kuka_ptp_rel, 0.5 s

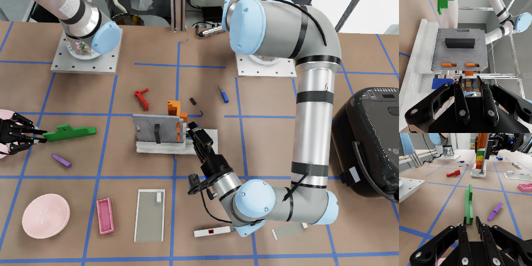R joints 47 -63 110 -91 -65 -157, 425 -440 38, -16 75 -64, 98 21 0, 27. L joints -95 -146 -59 -154 57 89, 455 49 151, -88 -47 1, 1 0 100, 40. Camera 826 17 823, -47 7 -88, 2 100 7

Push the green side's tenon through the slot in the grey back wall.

R: PTP_REL {A1 -0.02, A2 -0.06, A3 0.14, A4 -0.21, A5 -0.01, A6 -0.06}
R: GRIP(0.4)
L: GRIP(41.1)
